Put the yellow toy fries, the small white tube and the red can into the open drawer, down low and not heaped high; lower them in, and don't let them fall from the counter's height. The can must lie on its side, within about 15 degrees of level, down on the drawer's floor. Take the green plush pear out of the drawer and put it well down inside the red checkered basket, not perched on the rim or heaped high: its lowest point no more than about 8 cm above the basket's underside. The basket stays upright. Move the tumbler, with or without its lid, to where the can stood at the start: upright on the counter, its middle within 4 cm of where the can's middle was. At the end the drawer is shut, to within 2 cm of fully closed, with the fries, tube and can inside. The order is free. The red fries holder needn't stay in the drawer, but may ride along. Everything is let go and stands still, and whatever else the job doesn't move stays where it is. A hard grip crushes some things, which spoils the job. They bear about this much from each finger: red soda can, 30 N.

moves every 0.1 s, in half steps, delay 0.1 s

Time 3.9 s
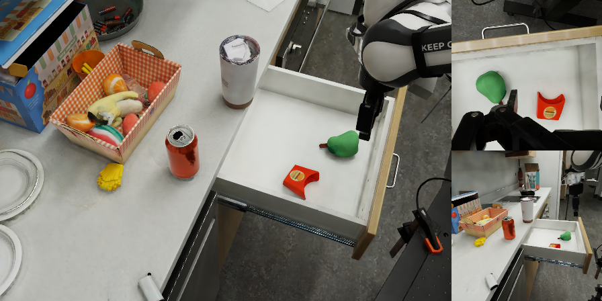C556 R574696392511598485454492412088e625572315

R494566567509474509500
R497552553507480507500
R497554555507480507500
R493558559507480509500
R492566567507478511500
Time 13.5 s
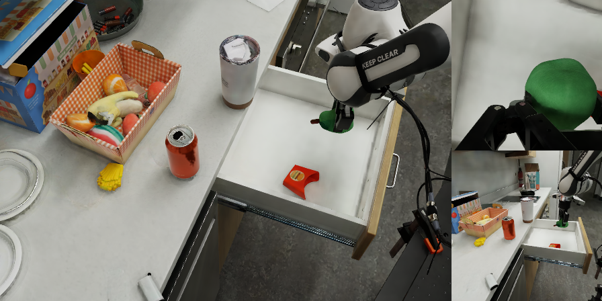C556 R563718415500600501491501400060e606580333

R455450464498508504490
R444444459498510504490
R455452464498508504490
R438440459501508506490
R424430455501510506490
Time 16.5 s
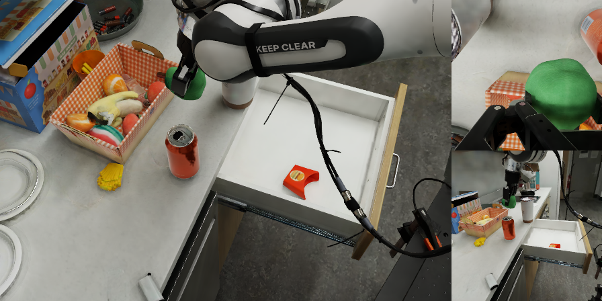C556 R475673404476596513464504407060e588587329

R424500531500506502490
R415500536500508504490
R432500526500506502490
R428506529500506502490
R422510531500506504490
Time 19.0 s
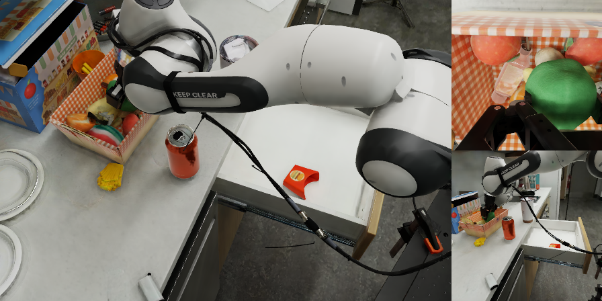C556 R442699418468593519455503411060e563623342

R506504497500500502519
R508504497498500502519
R508504497498500502511
R508502497
R506500497
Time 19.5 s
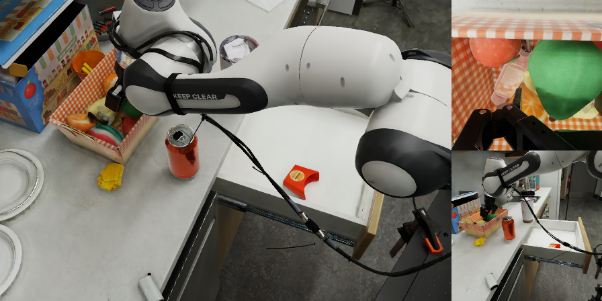C556 R441700418468593519455503411079e563624342

R508500497
R508500497
R508498495
R508496495
R507492493
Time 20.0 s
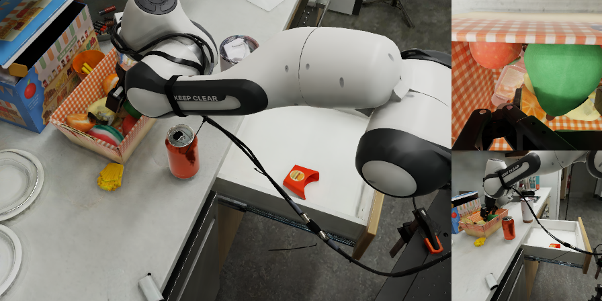C556 R442701418468592520455503411079e563623342

R503492494
R502494496
R500498496
R500502498
R500504500
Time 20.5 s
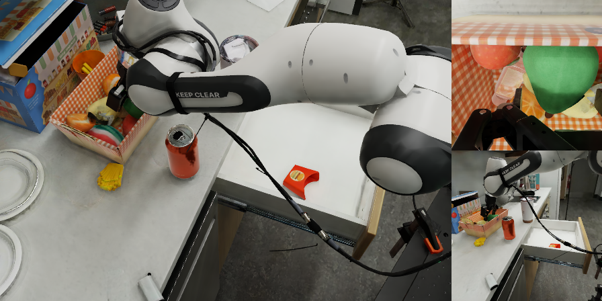C556 R442699417467593519454502411079e564621341

hold
hold
hold
hold
hold
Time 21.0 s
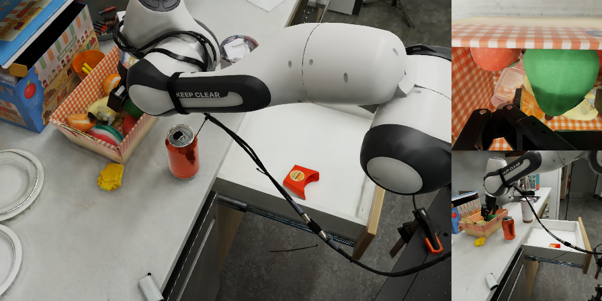C556 R443700417467593519455502411079e564620341

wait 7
R506474497500500498500
R514446495
R512418495
R514400495
R528414477497504492500
R539436464497508490500
R545462438493512489483
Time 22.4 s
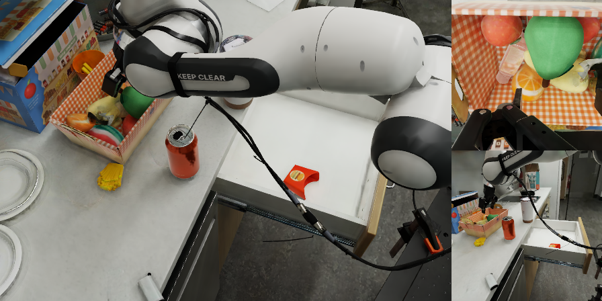C556 R443684416465592519455501411079e566614339

R553480415491518485483
R555488415491520485486
R556488411493522485500
R560488410492522483500
R562488408492524483500
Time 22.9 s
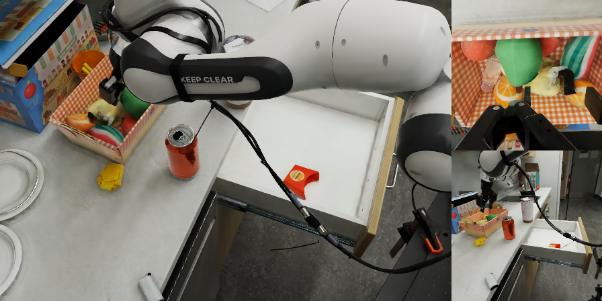C556 R445681401469594515449497414062e569605333

R556490435497520484500
R556492435497520484500
R556494431497522484500
R555496421497524484500
R549496439499518486500
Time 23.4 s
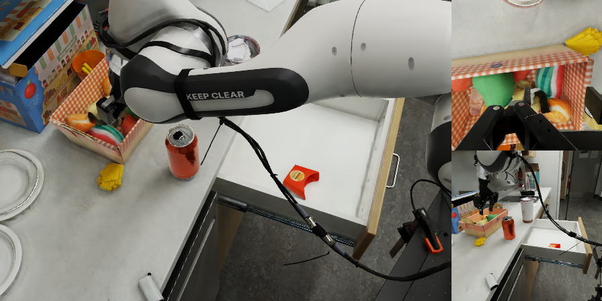C556 R449679386475596511441494419062e572598327

R548496435499518486500
R548498431499520484500
R549500423499524484500
R543500442501520486500
R543502440501520486500
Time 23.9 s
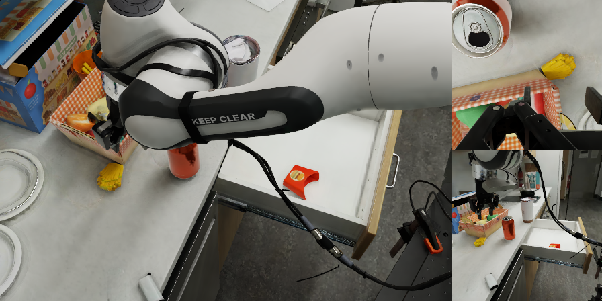C556 R452680371479598508435493424062e575594321

R545506438501522486500
R546510428501524486500
R541506446503520488500
R539510442501520488500
R539514440501522486500
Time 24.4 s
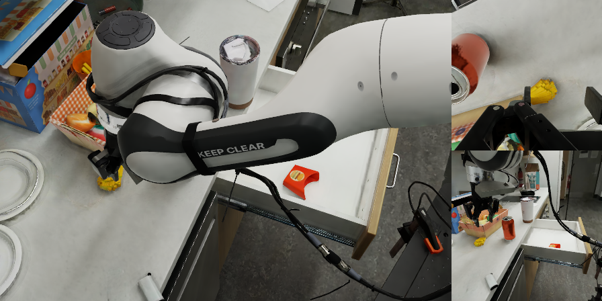C556 R454682357484598506429492430062e576592317

R540520430501524486500
R536514449501518488500
R535516445501518488500
R537518442501520488500
R540522430501524488500
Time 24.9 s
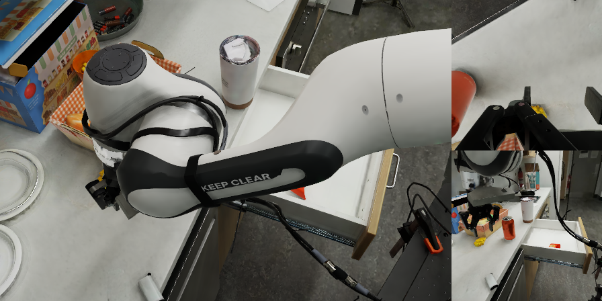C556 R456686344488599503423493436062e577590313

R535514447501520490500
R537514442501520490500
R541512438501522490500
R544514428501524488500
R539508444501520490500
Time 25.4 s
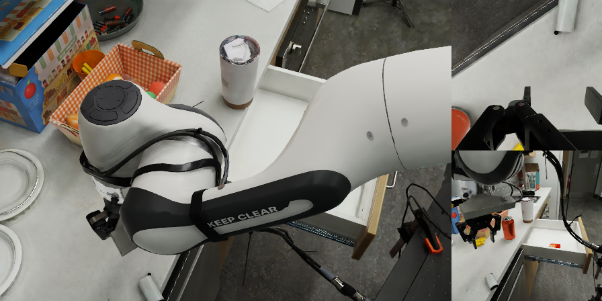C556 R459691331492600501417494444062e577590309

R537508446501518490500
R536508453501518490500
R534508455501518490500
R532506459501518492500
R531504465501516492500
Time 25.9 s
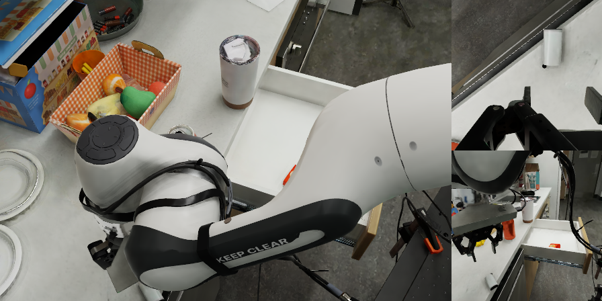C556 R461694320495600500414496450062e578589307

R528500477503514492500
R525500484503512494500
R521500486503512494500
R519500486503512494500
R517500486503512494500
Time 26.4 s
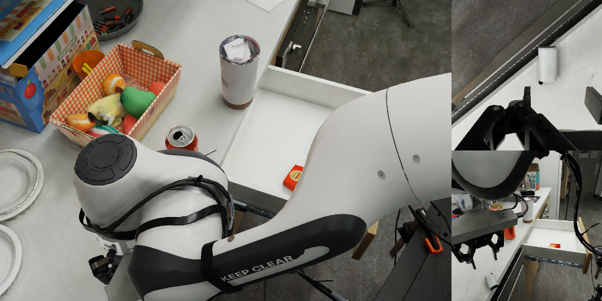C556 R462695315497600499412497453062e578589305

R517502486503512494500
R517504486503510492500
R515502491503510494500
R514502497503510494500
R512500501503508494500
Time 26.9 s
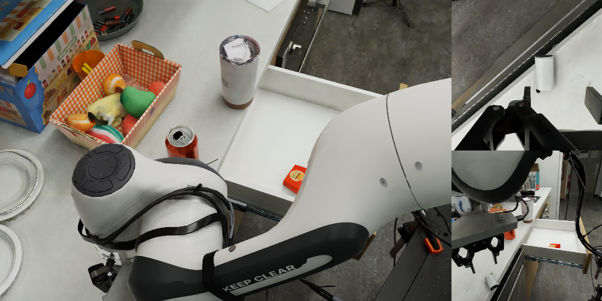C556 R463696312497600499411497455062e578589305

R512500503503508494500
R512500505503508494500
R512500505503508494500
R509500505504506496500
R505498506
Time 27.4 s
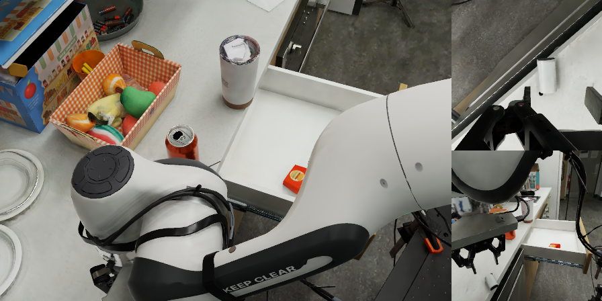C556 R464696312499600499410499457062e578589304

R503496506
R501496506
R499496506
R499496506
R498496504
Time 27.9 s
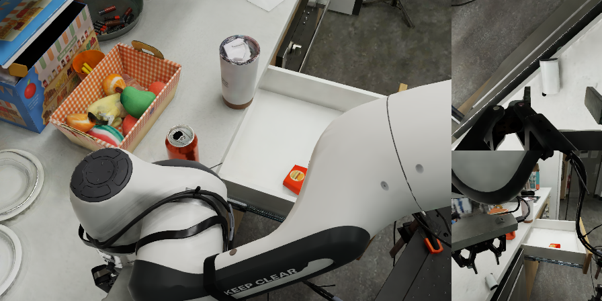C556 R465696312500600500409500458062e578589304

hold
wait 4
R496524500500492500500
R494548501498482502500
R492570501498480502500
R490586501498480502500
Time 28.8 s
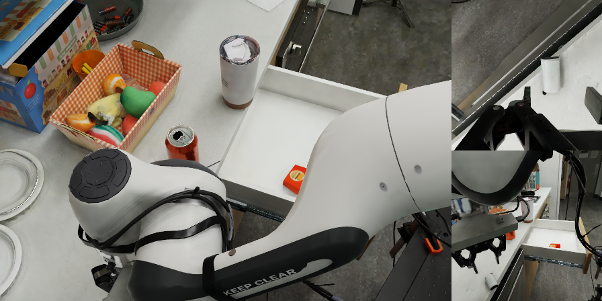C556 R465698313501600501411501454062e577590304

R490584499498486504500
R490576499498490504500
R490562499499492506500
R492552499497494506500
R492546497497494506500
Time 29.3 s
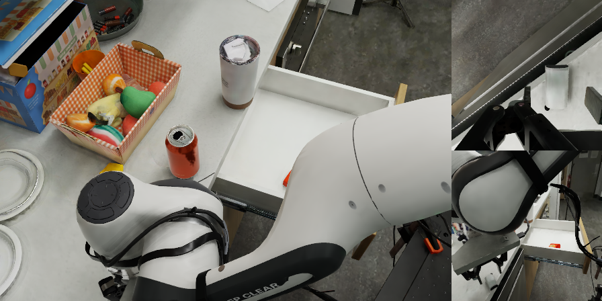C556 R465710313502600501413502451062e573593304

R492544497497494506500
R492536497497496506460
R492528497496496504460
R492522497496496504460
R492518497496496504464
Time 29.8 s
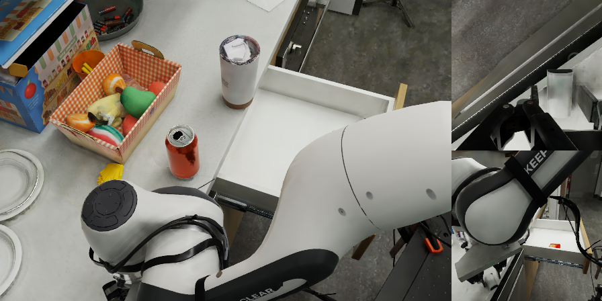C556 R465714313502600501413502451037e571595304

R492516497497496506475
R492516497497496506484
R498492498498496502484
R508466501498498498484
R506438501
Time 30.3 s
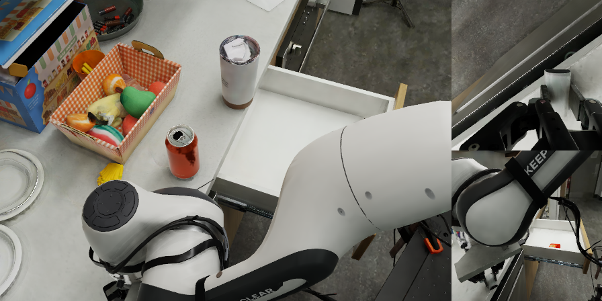C556 R464713313500600501414500450027e572594304

R504412500498498500490
R504424500
R508446499
R510474501
R512490501
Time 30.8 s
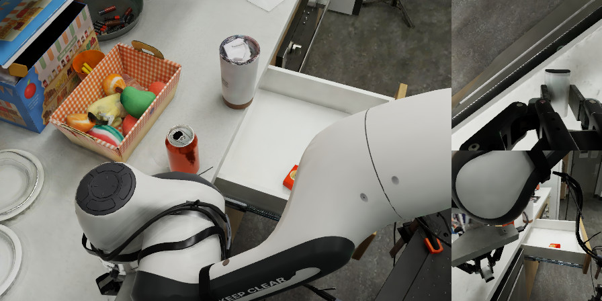C556 R463703313498600501414499450027e575591304

R510496501
R510496501
R508496501
R504494502
R502494500
